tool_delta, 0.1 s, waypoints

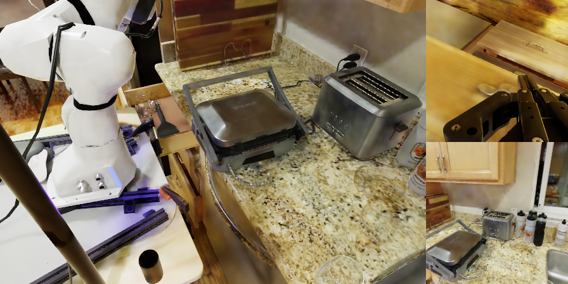R -410 795 950, 46 88 -10, -55 37 75, 0. Camera 664, 0 68 73, 100 0 0

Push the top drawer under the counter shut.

R504500498500500499501
